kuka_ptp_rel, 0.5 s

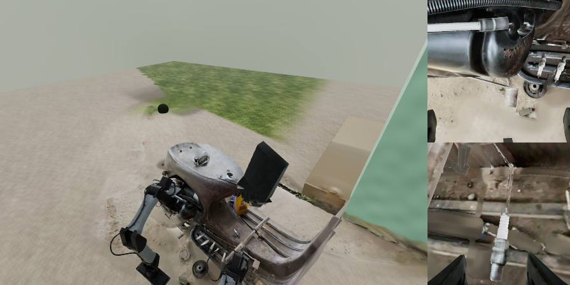R joints 7 62 25 -12 -3 10, 283 -188 68, 64 12 -76, 1 -99 -15, 47. L joints 13 76 98 -84 7 12, 273 273 310, 48 -1 -88, -1 -100 1, 98. Camera -298 -414 1273, 71 48 -51, 56 -83 0

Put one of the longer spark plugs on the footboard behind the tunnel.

R: PTP_REL {A1 0.16, A2 11.99, A3 -2.05, A4 13.51, A5 -0.09, A6 0.15}
R: GRIP(46.9)
